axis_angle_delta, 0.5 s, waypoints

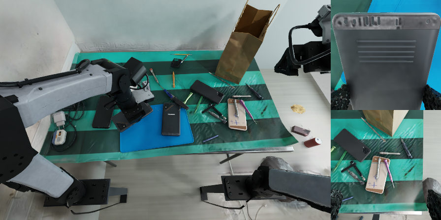R 283 -353 309, 48 0 -88, 2 -100 2, 94. L 278 130 68, 6 -4 -100, -82 -57 -3, 79. Camera -5 14 609, 48 -3 -88, -3 -100 1

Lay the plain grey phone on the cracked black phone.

left position: 4.4 12.6 -0.1; rotation: -0.03 0.04 1.00 46.8; gripper: 3.9
